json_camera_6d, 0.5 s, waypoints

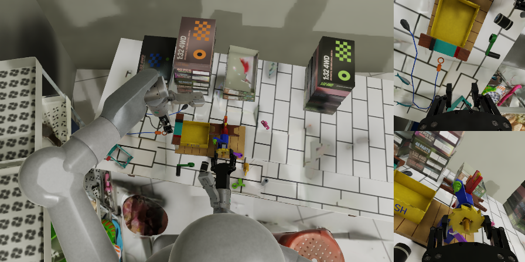R 98 86 1188, 7 -91 42, 86 -16 -49, 54. L -97 -21 1116, 11 35 93, 26 89 -37, 30. Camera 1236, 2 -38 -93
{"right": {"position": [0.098, 0.086, 1.188], "rotation": [-0.510, -0.393, -0.766, 0.857, -0.158, -0.490], "gripper": 0.054}, "left": {"position": [-0.097, -0.021, 1.116], "rotation": [0.960, -0.279, -0.008, 0.256, 0.894, -0.368], "gripper": 0.030}}

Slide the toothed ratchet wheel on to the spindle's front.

{"right": {"position": [0.098, 0.078, 1.191], "rotation": [-0.514, -0.387, -0.765, 0.855, -0.154, -0.496], "gripper": 0.041}, "left": {"position": [-0.097, -0.021, 1.116], "rotation": [0.960, -0.280, -0.009, 0.257, 0.893, -0.370], "gripper": 0.030}}
